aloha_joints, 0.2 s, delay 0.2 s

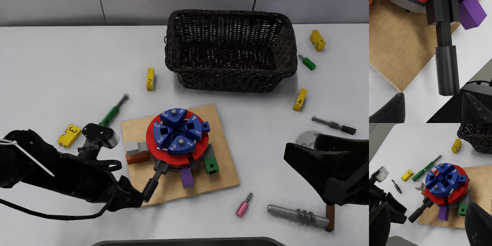R joints 49 38 -45 -5 39 38, 171 -146 319, 63 62 -46, 43 -77 -47, 60. L joints -21 82 -33 -52 40 50, 191 102 91, 4 -59 -81, -48 -72 50, 43. Camera -9 9 698, 50 -1 -87, -1 -100 1
[-0.372, 1.426, -0.567, -0.913, 0.706, 0.875, 0.43, 0.856, 0.662, -0.782, -0.090, 0.687, 0.655, 0.60]

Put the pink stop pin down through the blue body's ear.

[-0.497, 1.268, -0.562, -0.653, 0.617, 0.865, 0.44, 0.879, 0.753, -0.821, -0.099, 0.760, 0.323, 0.60]
